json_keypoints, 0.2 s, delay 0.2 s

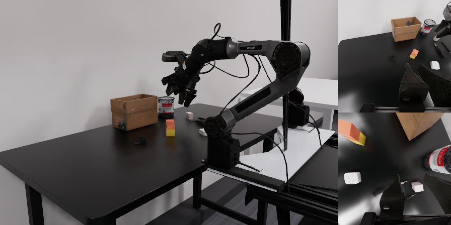R 432 -47 94, 14 27 -95, 89 -45 1, 61. L 221 270 217, 73 -17 -66, -22 -97 0, 24. Camera -480 1046 392, 66 -72 -24, -73 -68 1
{"right": {"points": [415.2, -79.9, 208.4, 395.9, -29.2, 93.8, 468.7, -65.6, 94.4]}, "left": {"points": [133.3, 289.7, 296.1, 215.9, 248.1, 216.5, 225.7, 291.0, 216.5]}}

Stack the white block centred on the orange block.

{"right": {"points": [427.1, -139.7, 215.5, 403.0, -86.6, 102.8, 479.9, -116.1, 102.6]}, "left": {"points": [133.3, 289.7, 296.2, 215.9, 247.9, 216.6, 225.8, 291.2, 216.6]}}
